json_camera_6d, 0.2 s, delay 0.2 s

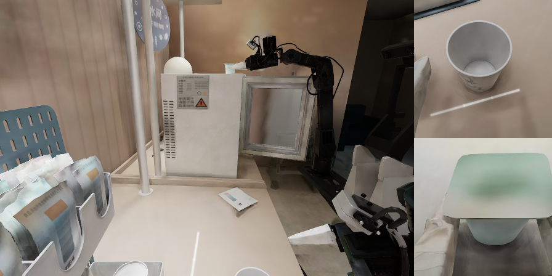R 116 -334 919, -95 10 28, 25 -27 93, 53. L 148 200 303, -85 32 41, 34 -27 90, 98. Camera 428, 0 -96 -28
{"right": {"position": [0.116, -0.334, 0.919], "rotation": [-0.171, -0.958, -0.228, 0.247, -0.266, 0.932], "gripper": 0.053}, "left": {"position": [0.148, 0.200, 0.303], "rotation": [-0.402, -0.908, -0.116, 0.338, -0.265, 0.903], "gripper": 0.098}}

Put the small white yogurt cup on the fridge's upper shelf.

{"right": {"position": [0.121, -0.346, 0.914], "rotation": [-0.171, -0.959, -0.228, 0.247, -0.266, 0.932], "gripper": 0.013}, "left": {"position": [0.148, 0.200, 0.303], "rotation": [-0.403, -0.908, -0.117, 0.338, -0.266, 0.903], "gripper": 0.098}}
